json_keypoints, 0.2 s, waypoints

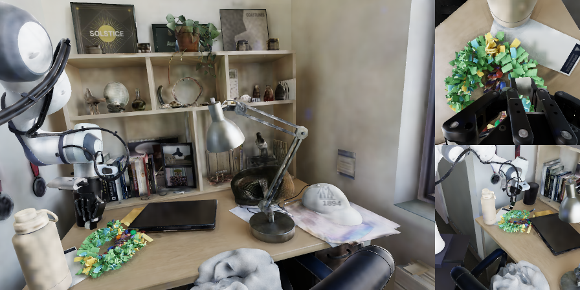R 464 306 116, -20 -5 -98, 0 100 -5, 20. Camera 59 -393 489, 89 42 -19, 42 -91 -7
{"arm": {"points": [488.5, 311.6, 233.4, 464.2, 285.7, 117.1, 464.0, 325.9, 115.1]}}

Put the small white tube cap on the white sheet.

{"arm": {"points": [483.6, 345.3, 228.8, 459.3, 326.6, 112.3, 456.0, 346.3, 111.6]}}
